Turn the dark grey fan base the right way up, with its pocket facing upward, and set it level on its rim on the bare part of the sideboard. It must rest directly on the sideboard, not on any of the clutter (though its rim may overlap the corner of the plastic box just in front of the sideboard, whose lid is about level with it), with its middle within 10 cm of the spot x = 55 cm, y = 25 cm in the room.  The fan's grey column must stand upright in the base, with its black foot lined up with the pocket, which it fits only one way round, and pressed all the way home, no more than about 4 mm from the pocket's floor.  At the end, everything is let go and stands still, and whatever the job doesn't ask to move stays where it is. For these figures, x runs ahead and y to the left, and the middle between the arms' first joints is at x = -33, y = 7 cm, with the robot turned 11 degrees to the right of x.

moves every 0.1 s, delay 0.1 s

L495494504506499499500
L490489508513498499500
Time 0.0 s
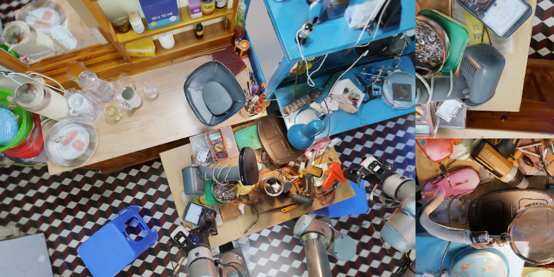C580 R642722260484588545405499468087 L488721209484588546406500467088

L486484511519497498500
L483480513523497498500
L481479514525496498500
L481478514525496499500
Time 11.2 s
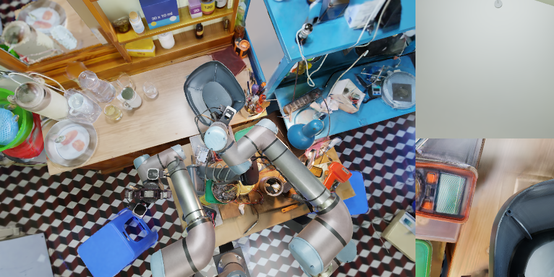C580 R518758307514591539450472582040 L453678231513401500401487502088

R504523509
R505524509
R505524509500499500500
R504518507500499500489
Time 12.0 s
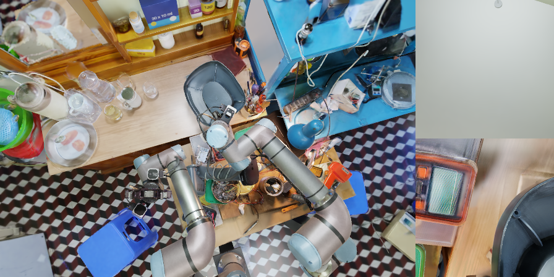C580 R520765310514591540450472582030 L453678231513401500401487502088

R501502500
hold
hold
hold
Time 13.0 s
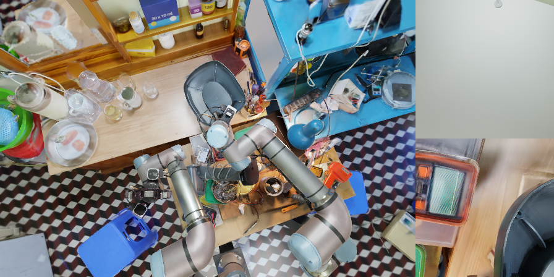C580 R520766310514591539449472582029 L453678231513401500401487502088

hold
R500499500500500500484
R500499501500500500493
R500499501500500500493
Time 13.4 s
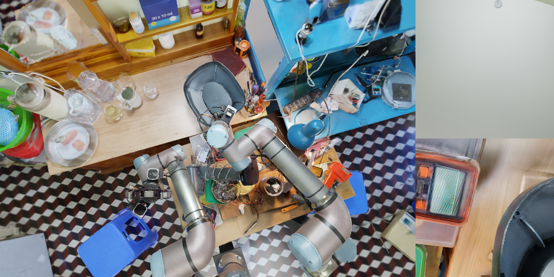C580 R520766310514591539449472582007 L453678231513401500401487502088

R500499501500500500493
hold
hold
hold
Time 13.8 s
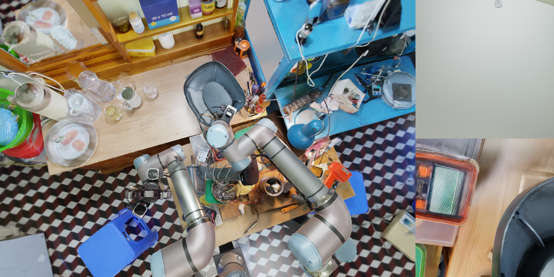C580 R520766311514591539449472582007 L453678231513401500401487502088

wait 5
R500499500
R500498500
R499492499
R499487499
R498478498500499501493
R497471497501498502493
R495463494501497504493
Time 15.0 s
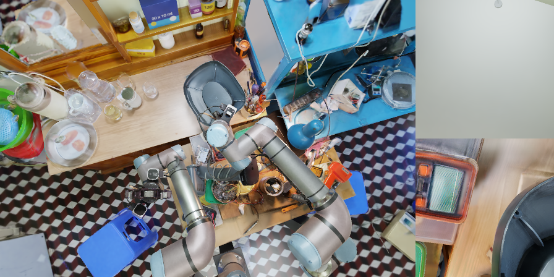C580 R520764311514591539449473582007 L453678231513401500401487502088

R494456492502495505493
R491452488502494507493
R488451485502492508493
R485450481502490510493
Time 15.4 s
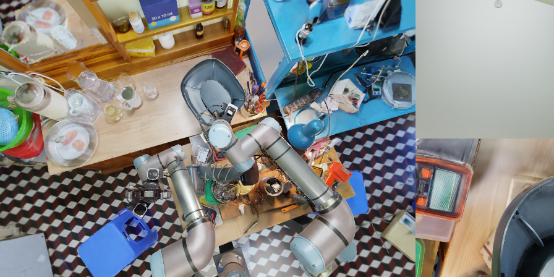C580 R519755309509591540448470580007 L453678231513401500401487502088

R481449478503488511493
R479449474503487513493
R478451472503486513493
R477451470503485514493
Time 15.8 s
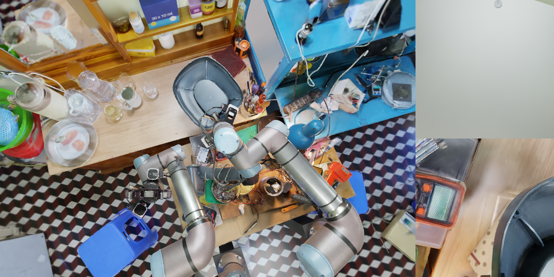C580 R514744304497591542443464574007 L453678231513401500401487502088

R476452469503484514493
R475453468504484515493
R474454467504484515493
R474455466504484516493
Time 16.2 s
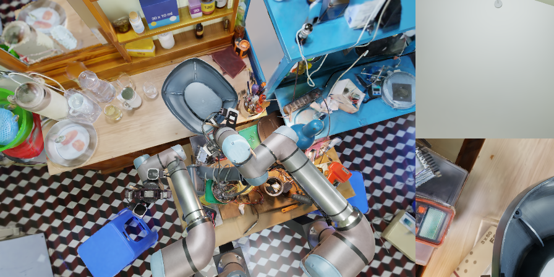C580 R508732297479588543439454565007 L453678231513401500401487502088

R473456465504483516493
R473457465504483516493
R472458464504482516493
R472459463504482516493
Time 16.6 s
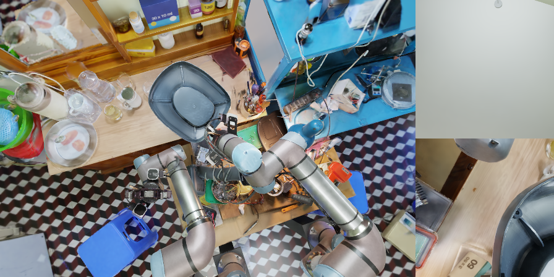C580 R502723290464584542437446556007 L453678231513401500401487502088

R472459463503482516493
R472459462503482517493
R472460462503482517493
R472460462504483517493
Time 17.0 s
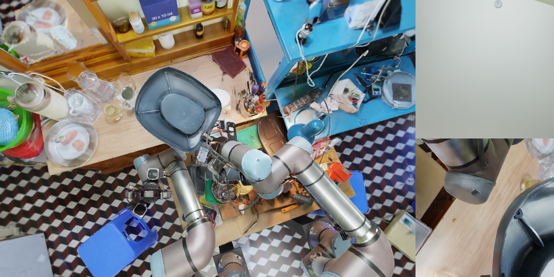C580 R494713280446576536438435544007 L453678231513401500401487502088

R473460463504483517493
R473460463504483516493
R473459462504483516493
R473459462504483515493
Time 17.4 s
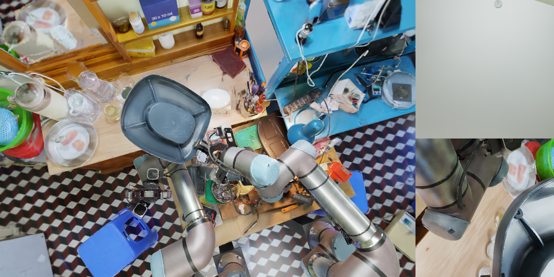C580 R489705273433567531442426534007 L453678231513401500401487502088

R472459461503484515493
R471459459503485514493
R471458459503486513493
R470457457503488512493
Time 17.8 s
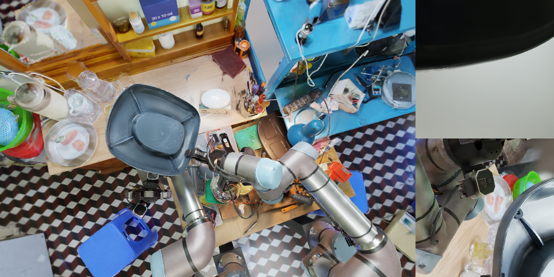C580 R482696264422558522447419525007 L453678231513401500401487502088

R469456457503489510493
R468458457502490509493
R468458457502491509493
R468458456502491509493
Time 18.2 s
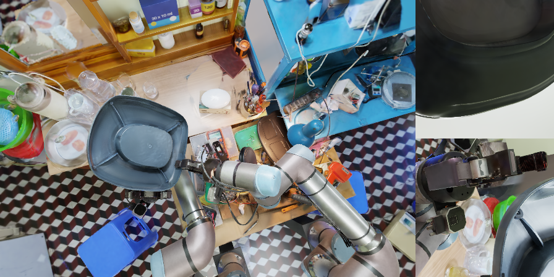C580 R473685253415550515453414518007 L453678231513401500401487502088

R468458456502491509493
R469459457502491508493
R470459458502491508493
R473463462501492507493
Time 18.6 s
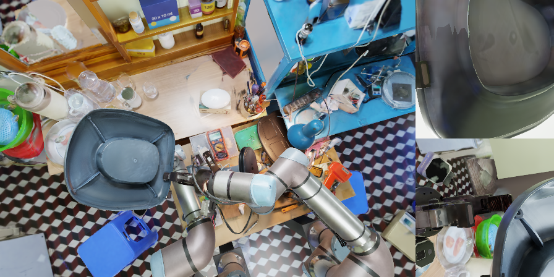C580 R467676244411544510457411514007 L453678231513401500401487502088

R476467465501493507493
R481474472501495505493
R485479478501496504493
R490486485501497503493
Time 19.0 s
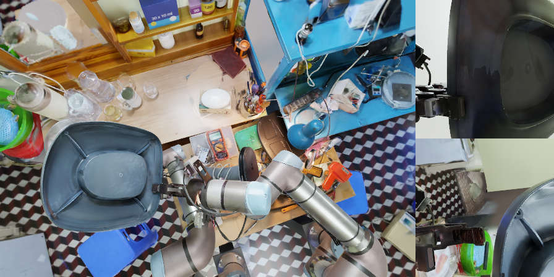C580 R461669237408539505461408511007 L453678231513401500401487502088

R494490490
R497494494
R499496496
R500497497
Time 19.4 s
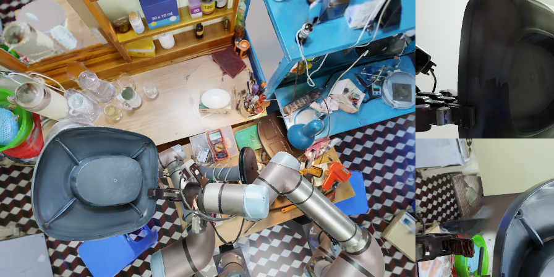C580 R459666234407538504463408509007 L453678231513401500401487502088

R500497498
R500498498
R500498498
R500498499
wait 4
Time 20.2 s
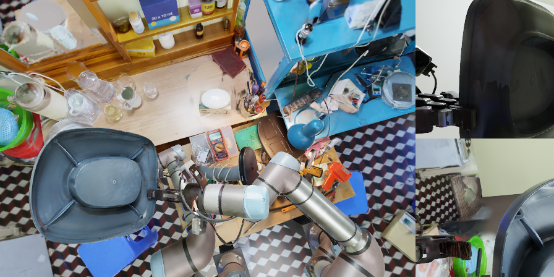C580 R459666233407537504463407509007 L453678232513401500401487502088

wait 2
L501495505
L502491511
L505482521500499499500
L508475530
L510470535499499498500
L511467538
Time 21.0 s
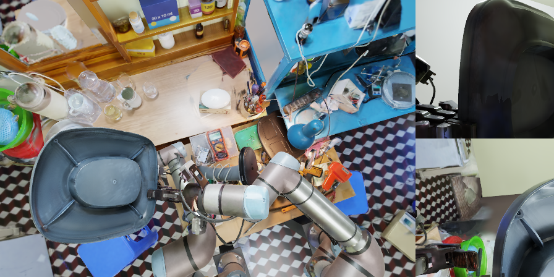C580 R459666233407537504463407509007 L455674237512401500401488502088

L509468532
L508469525
L506471516
L505473509
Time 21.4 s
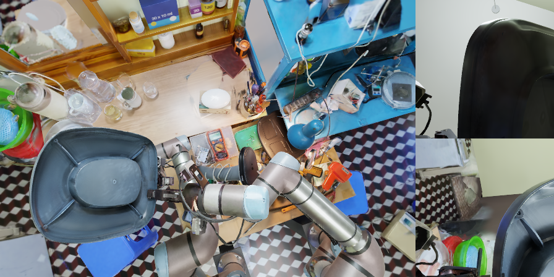C580 R459666233407537504463407509007 L457667244511401501401489501088

L504474505
L503474501
L503476499
L503479499
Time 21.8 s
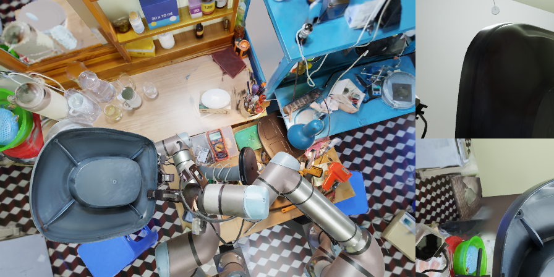C580 R459666233407537504463407509007 L458662246511401502401489501088

L502485498
L502489498
L501493498501500500460
L501495498501500500460
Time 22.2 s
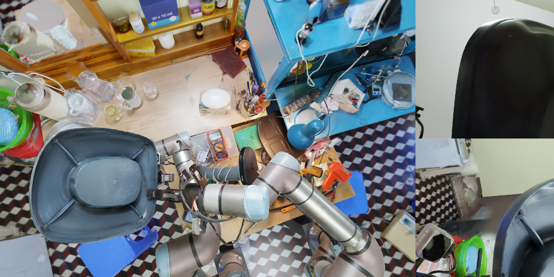C580 R459666233407537504463407509007 L458658246511401502401489501088

L501496498501500500460
L501497498
L501498499500500500460
L499499499500500499460
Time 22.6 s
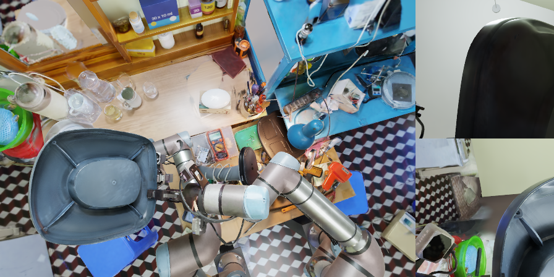C580 R459665233407537504464407509007 L458657246511401501401489501061

L499499499500499499460
R500502500 L499500500500500499460
R500503500
R499503500
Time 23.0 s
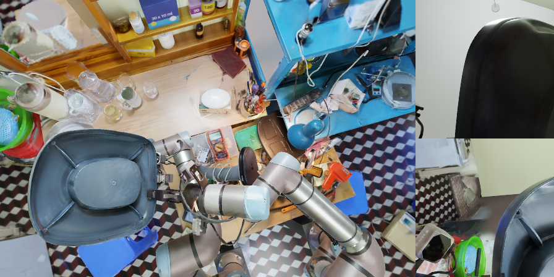C580 R459665233407537504464407509007 L459657246511401501401489501061

R499503500
R499503500
R499503500
R499503500
R499503501
R499503501
R499503501
R499503500
R499503500
R499503500
R499503500
R499503500
R499503500
R499503501
R499503501499500499527
R499503501499500499527
R499503500499500499527
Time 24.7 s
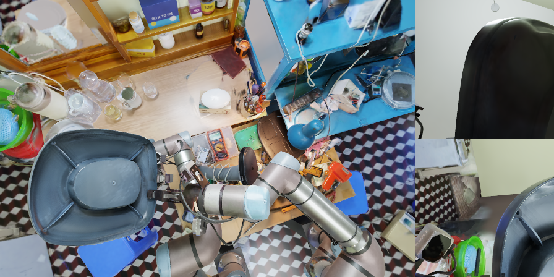C580 R459665233407537504464407509007 L459657246510401501401490501061

R499503500499500499527
R499502500500500500518
R499502501
R499502500
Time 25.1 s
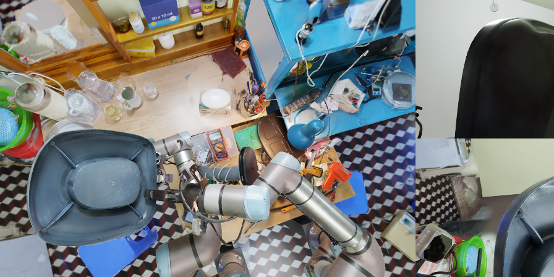C580 R459665233407537504463407509034 L458657246510401501401490501061

hold
hold
hold
hold
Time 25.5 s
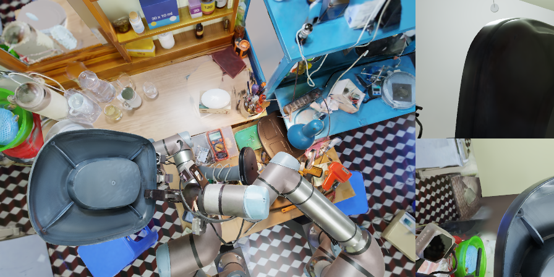C580 R459666233407537504463407509034 L458657246510401501401490501061

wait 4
R505497500
R509496500
R514494500
R519491500
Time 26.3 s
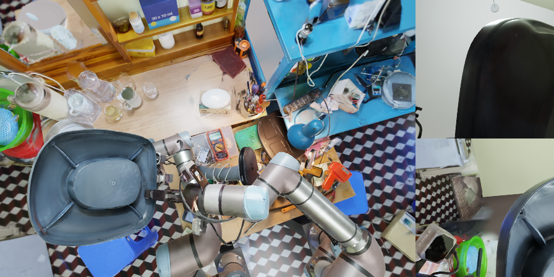C580 R459666233407537504463407509034 L458657246510401501401490501061

R517492500
R520485500
R522479500
R526469499
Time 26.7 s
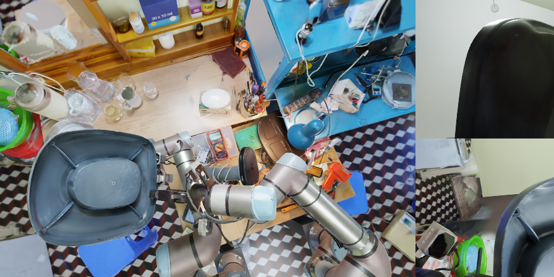C580 R463664233407537504463407509034 L458657246510401501401490501061

R529462499
R529459499
R528459499
R521469499
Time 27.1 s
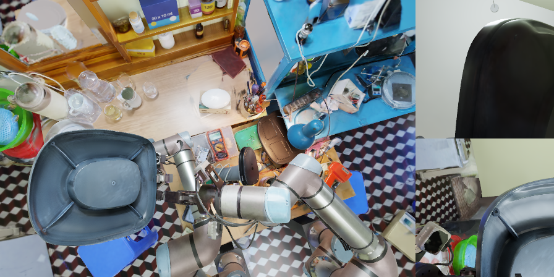C580 R470655233407537504463408509034 L458657246510401501401490501061

R514478499
R508487500
R505492500
R503495500
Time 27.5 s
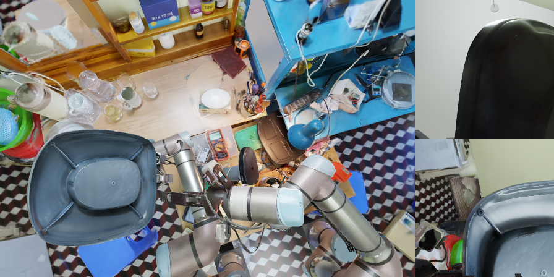C580 R473651233407537504463408509034 L458657246510401501401490501061

R502496500
R501497500
R501498500
hold
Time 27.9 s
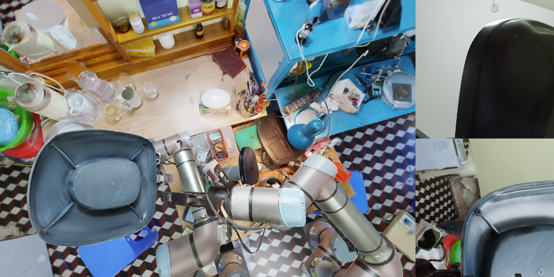C580 R474650233407537504463407509034 L458657246510401501401490501061

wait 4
R500503504
R502509513502500498500
R506518529504500496500
R511530547507499493500
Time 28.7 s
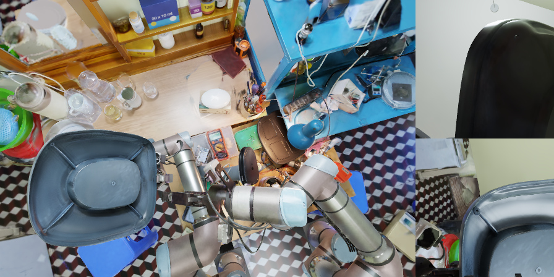C580 R474650234407537504463407508034 L458657246510401501401490501061

R518542566509498491500
R525552583512497489500
R534560596513496488500
R543566605514495487500
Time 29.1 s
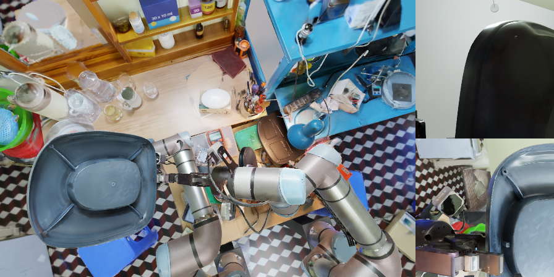C580 R479660251410544506456410499034 L458657246510401501401490501061

R536553583511496490500
R543556586511495490500
R550558588511494490500
R560563595511493490500
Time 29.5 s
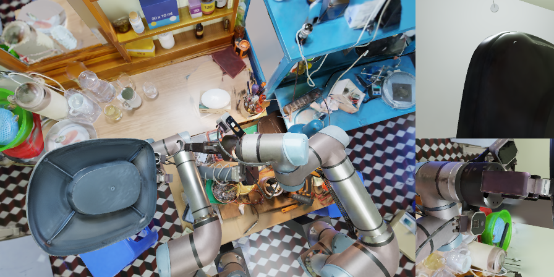C580 R488671270414550508449415489034 L458657246510401501401490501061

R549551576508495492500
R555552576508494493500
R558551573508494494500
R563552574508493494500
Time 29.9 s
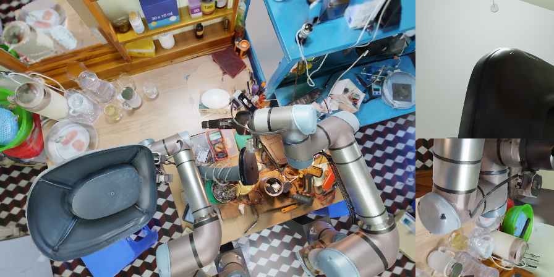C580 R501684290417556508444420480034 L458657246510401501401490501060

R565550571507493495500
R561546563506494496500
R553538551505495497500
R540529537504496498500
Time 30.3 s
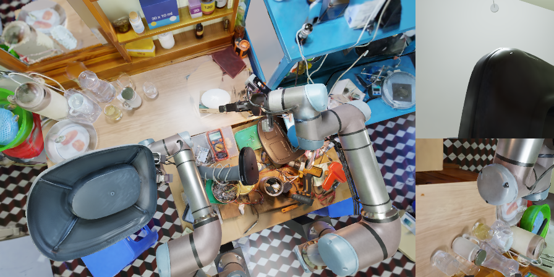C580 R516695307419559507442424471034 L458657246510401501401490501060

R526520524502497499500
R515513514
R507508507
R503505504
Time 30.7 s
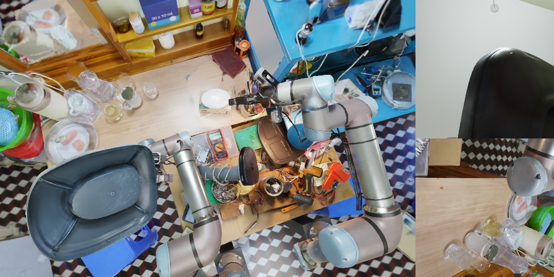C580 R523700314420559507442425468034 L458657246510401501401490501060

R501504502
R501503501
hold
hold
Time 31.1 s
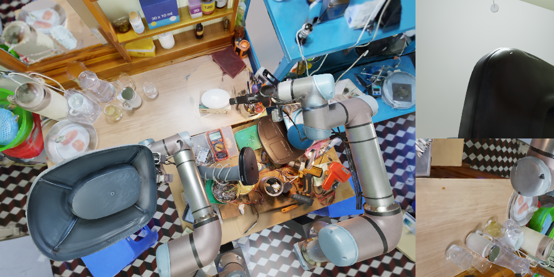C580 R524701315420559506442425468034 L458657246510401501401490501060

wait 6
L499499501499498500490
L497497505496495499490
L495495511492490498490
L491493518487483496490
L488492525482477495490
